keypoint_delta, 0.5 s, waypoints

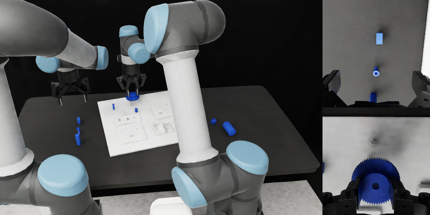R -131 738 1173, 0 100 -1, 96 0 29, 31. L -354 688 1017, 0 100 -1, 96 1 29, 85. Camera 824, 0 58 82, 100 0 0

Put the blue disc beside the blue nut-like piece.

R663493478530501509471501491 L503469476504500502495500500
